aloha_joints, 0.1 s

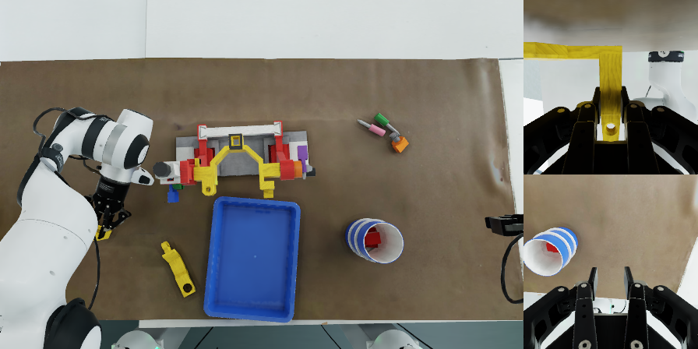R joints -5 -23 -2 -121 -1 97 -10, 430 -455 307, -1 0 -100, 9 -100 0, 36. L joints -17 39 6 -92 18 59 16, 397 454 72, -88 40 -25, -41 -91 -1, 23. Camera 459 2 858, 12 0 -99, -1 -100 0
[-0.297, 0.676, 0.105, -1.602, 0.312, 1.024, 0.279, 0.26, -0.079, -0.406, -0.040, -2.106, -0.019, 1.697, -0.169, 0.41]

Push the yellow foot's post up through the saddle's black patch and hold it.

[-0.291, 0.707, 0.105, -1.567, 0.309, 1.014, 0.303, 0.00, -0.079, -0.406, -0.040, -2.106, -0.019, 1.697, -0.169, 0.41]
